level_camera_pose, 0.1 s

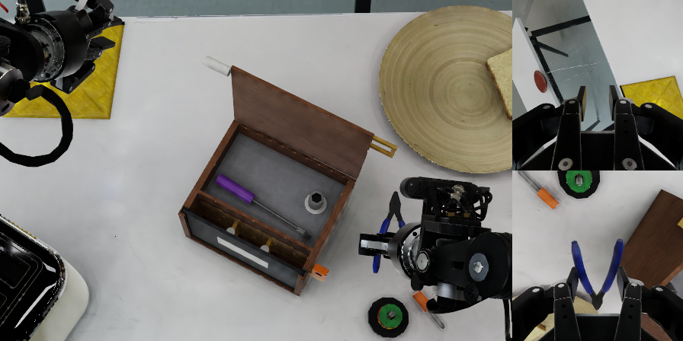R 192 1040 257, -7 95 31, -99 -11 9, 48. L -189 873 495, 30 76 57, -37 65 -67, 29. Camera 1175, 0 94 33, 100 0 0
R548760314493595531401489509048 L453718374530576557463565433029

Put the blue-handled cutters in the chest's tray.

R542756314491595531401493492005 L453718374530576557463565433028
